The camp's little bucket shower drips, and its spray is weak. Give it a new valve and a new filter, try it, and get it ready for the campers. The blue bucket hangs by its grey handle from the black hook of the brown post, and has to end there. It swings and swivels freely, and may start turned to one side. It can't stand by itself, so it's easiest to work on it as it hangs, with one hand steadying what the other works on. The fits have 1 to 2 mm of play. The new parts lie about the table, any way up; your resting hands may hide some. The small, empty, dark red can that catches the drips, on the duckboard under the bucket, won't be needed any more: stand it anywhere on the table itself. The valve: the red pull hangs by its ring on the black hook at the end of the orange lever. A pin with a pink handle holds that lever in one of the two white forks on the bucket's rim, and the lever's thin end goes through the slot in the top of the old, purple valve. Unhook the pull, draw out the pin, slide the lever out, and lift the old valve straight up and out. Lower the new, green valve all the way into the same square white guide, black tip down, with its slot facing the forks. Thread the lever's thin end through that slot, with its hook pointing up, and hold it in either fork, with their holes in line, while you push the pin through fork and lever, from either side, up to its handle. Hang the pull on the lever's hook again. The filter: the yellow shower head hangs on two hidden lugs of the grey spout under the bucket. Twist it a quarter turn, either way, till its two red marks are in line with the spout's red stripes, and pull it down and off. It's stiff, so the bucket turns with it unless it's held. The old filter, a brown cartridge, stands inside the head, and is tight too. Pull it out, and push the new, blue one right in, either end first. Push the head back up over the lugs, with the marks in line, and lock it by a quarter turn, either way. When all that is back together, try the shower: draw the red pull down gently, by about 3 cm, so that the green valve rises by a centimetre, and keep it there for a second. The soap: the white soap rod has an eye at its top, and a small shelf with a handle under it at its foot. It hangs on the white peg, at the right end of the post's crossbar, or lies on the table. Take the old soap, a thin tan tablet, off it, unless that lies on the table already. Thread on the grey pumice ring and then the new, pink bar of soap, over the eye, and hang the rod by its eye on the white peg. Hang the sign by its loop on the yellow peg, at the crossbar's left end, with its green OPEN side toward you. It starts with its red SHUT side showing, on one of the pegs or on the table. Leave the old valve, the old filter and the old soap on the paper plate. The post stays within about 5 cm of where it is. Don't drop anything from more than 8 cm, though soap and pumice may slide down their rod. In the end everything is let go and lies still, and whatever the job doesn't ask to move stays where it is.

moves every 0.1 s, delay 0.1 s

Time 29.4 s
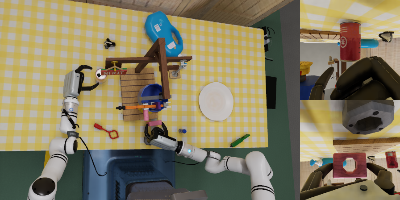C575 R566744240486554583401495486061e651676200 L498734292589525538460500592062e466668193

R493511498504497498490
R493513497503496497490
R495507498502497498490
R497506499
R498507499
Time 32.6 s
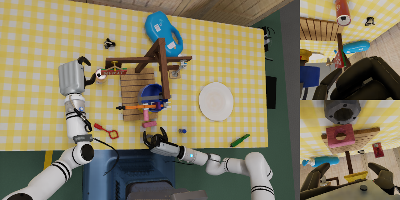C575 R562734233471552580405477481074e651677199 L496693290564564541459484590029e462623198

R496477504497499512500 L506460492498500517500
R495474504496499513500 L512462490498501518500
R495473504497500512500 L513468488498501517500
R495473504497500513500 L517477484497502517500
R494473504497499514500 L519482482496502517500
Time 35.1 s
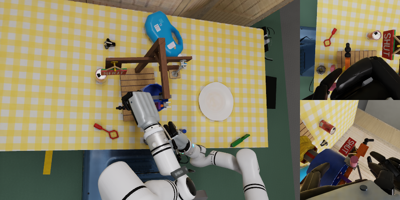C575 R549688242434532568447416488074e641679203 L531681257481598508492490599029e516601209

R498495502 L506501496499501503500
R499497502 L504501499
hold
hold
hold
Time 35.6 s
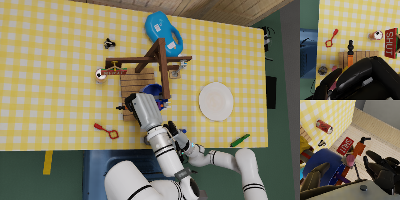C575 R548687243433531568449415488074e639680203 L533681256479597507493491599029e519602210

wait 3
R496501504500500501460 L499505500
R493503508499500501460 L498509501
R493503508499500501482 L497511500
R496502504 L497507500
R497502503 L497506500
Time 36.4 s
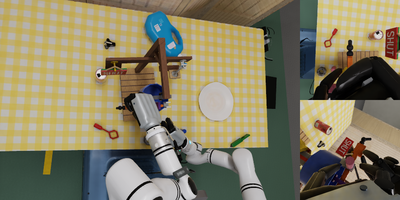C575 R546688245433531567450414489037e637681203 L532684256479597507493491599029e520604210

R496502504 L498506500
R495502506 L497508500499500500500
R495502505 L497508500
R495502505 L497508500
R497502503 L498505499
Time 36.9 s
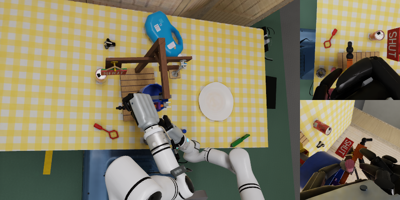C575 R544689248433530567450414488037e634682203 L531687256479597507493491599029e520606212

R499501501 L499502499
hold
hold
hold
R500500500500500500463 L499501500499500500470
R500500500500500500463 L499501500499500500470
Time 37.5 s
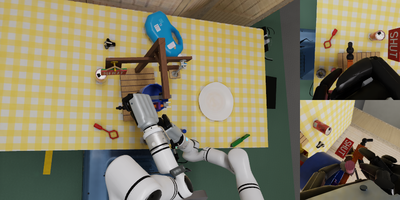C575 R544689248433530567450414488027e633682203 L531688256479597507493492599019e520606212

R500500500500500500488
R500500500500500500488
R500500500500500500488
R500501495
R500501490
R501501484
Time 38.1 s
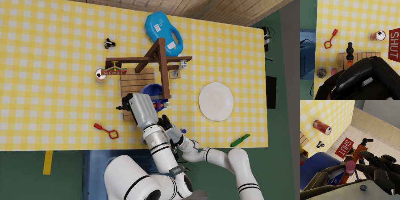C575 R544689246433530568450414489017e634682203 L531688256479598506493492599009e520606212

R502502482
R502502487
R501501490
R501501490
R501502490
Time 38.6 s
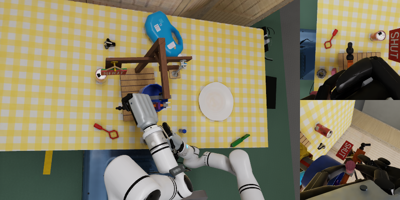C575 R544689240433530568450414489017e636683201 L531688256479598506493492599009e520606212

R501501492
R501501492
R501501492
R501501492
R501501494e498499502
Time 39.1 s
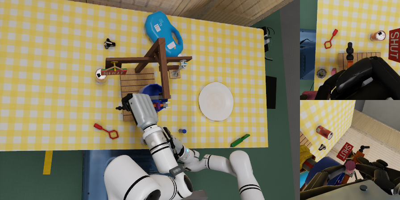C575 R544690236433530568450414488017e637683201 L531688256479598506493492599009e520606212

R501501497e497498503
hold
hold
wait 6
R507513498498501496490 L494499499500500501496
R514526497496502491490 L487498499500499503496
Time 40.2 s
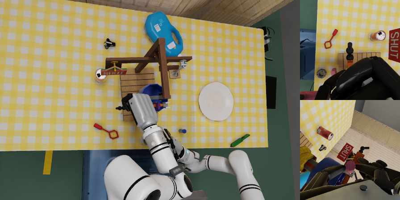C575 R546691235434532568448415489017e638683201 L531688256479597506494493600009e519606212

R512523498496502492490 L488498499500499503496
R513523498496502492490 L487498499500499504496
R515529497495502490490 L484498499500499504496
R512524498496501492490 L487498499500499503496
R512523497496501492490 L486498499500499503496
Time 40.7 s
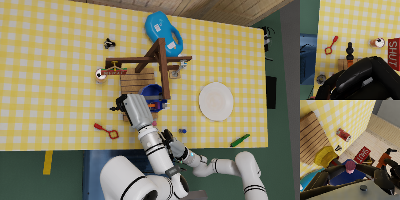C575 R552704234442546567435424496017e644681199 L524687255473596506493492599009e517605212

R516528497495502490490 L483498499
R513524498496502492490 L485499499
R513523497496502492490 L483499499
R515529496495502490490 L479499498
R513524497496502492490 L483499499
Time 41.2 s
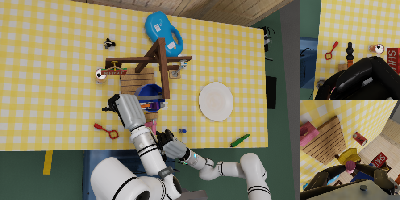C575 R559717233452559565424435504017e649680197 L517686255472596506492492599009e512604212

R513523498496502492490 L481500502
R516528497495503490490 L475501505
R513522498496502492490 L477501503
R512522497496502492490 L479513505498501502496
R516527498495503489490 L479524510497505502496
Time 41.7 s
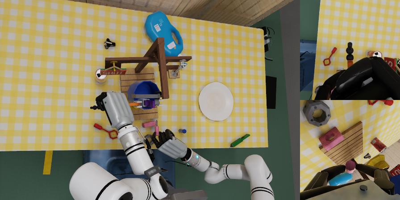C575 R566728232464569563416447510017e653678196 L509687258472596507494491599009e504604211

R512521498496502492490 L484519505497504502496
R510515499497501494490 L487525501495504503496
R511516498497502493490 L499531507495509501496
R513519498496503492490 L499538506494510501496
R508512498497502495490 L498525503496506501496
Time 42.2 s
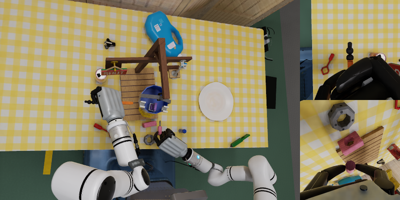C575 R571736231476576560410459515017e656677195 L505698261471595504506497600009e497610214

R508511500497502495490 L498525503496506501496
R511513500497502493490 L499531507496509501496
R513515501496503492490 L498538506494510502496
R508510500497502495490 L498524502496506501496
R507507501498502495490 L498524502497506500496
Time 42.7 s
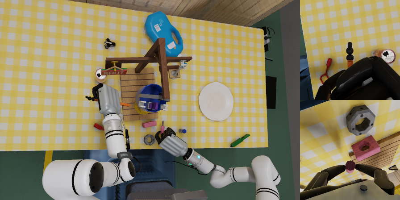C575 R576743232488581557406471521017e658674195 L505714264469595501520505598009e492619216

R510507502498503493490 L498532504498509500496
R512509503497503492490 L497539502496510501496
R507506501497502495490 L498525500497506501496
R506503503498502495490 L497524498499506499496
R508502504498503493490 L496532497501508497496
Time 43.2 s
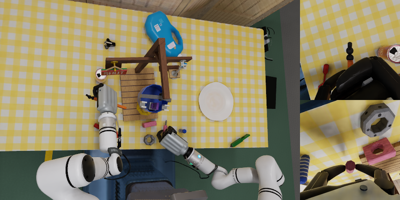C575 R580746233500584555405483525017e660672196 L505726267470595504534507594009e487629217

R510503505497504492490 L492541493500509498496
R505502502498503496490 L495526495499506499496
R505505503498503496490 L494524492501505498496
R508508504498503494490 L494526492505506496496
R508508503498503494490 L491531487504506496496
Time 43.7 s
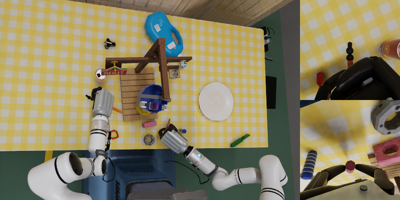C575 R585748235513585552405495531017e661670197 L501741264476596511546501589009e480642214

R504504502499502497490 L495519491502504498496
R501506501 L497515495501502499496
R500509501499500499490 L499515498
R501510500 L498517496500501499496
R500507500 L500513496
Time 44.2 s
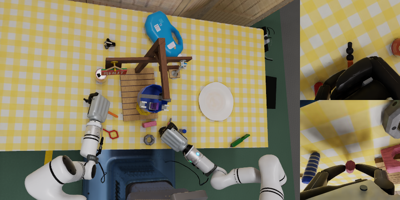C575 R586752236517585550405500533017e660671197 L500749262480597515549497587009e477652211

R500506500 L500510497
R499506499 L500509498
R499507499 L500509498
R500506499 L500509498
R501506499 L501509498
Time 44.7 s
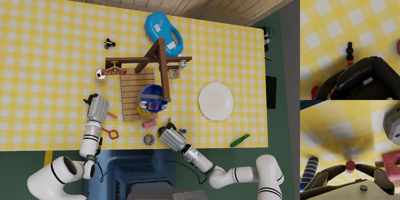C575 R586754236517585550405500532017e659672196 L500753262480597515550497587009e477656210

R500506499 L500508498
R500504500 L501505498
L500503499
hold
hold
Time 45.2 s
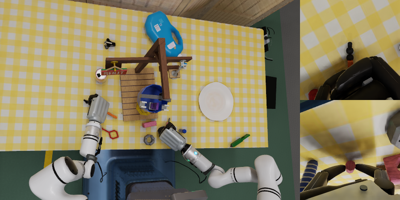C575 R586756236517585550405500532017e659673196 L500755262480597515550497587009e477658209

L501501498
L501501498
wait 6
R500500500500500500540 L500500500500500500540
R500500500500500500540 L500500500500500500540
R500500500500500500540 L500500500500500500540
